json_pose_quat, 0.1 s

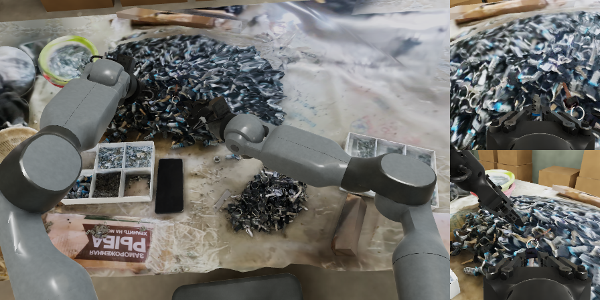R 729 133 87, 68 54 -49, 63 -78 0, 21. L 785 208 91, 53 -25 -81, -42 -91 1, 14. Camera 127 61 931, 46 -5 -89, -11 -99 0
{"right": {"position": [0.729, 0.133, 0.087], "rotation": [0.167, -0.815, -0.287, -0.475], "gripper": 0.021}, "left": {"position": [0.785, 0.208, 0.091], "rotation": [0.069, 0.930, -0.204, 0.299], "gripper": 0.014}}

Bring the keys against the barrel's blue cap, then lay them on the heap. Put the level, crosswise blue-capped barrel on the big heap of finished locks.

{"right": {"position": [0.726, 0.136, 0.081], "rotation": [0.170, -0.818, -0.290, -0.467], "gripper": 0.000}, "left": {"position": [0.787, 0.207, 0.090], "rotation": [0.070, 0.929, -0.205, 0.301], "gripper": 0.000}}
